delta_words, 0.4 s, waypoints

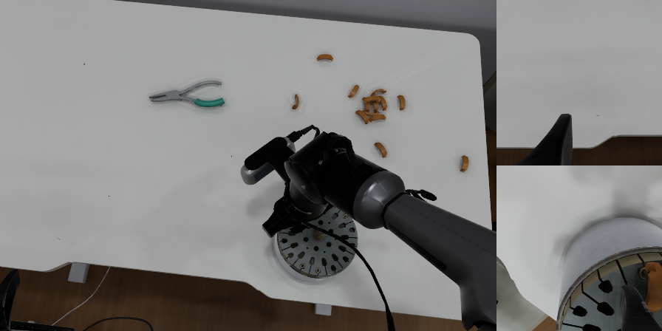R 83 666 159, 1 100 -1, 80 -1 61, 28. L -326 508 45, 3 68 74, 100 5 -8, 100. Camera 787, 0 94 34, 100 0 0

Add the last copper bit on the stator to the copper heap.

R left 1 down 8 away 1 ccw 1 open 1
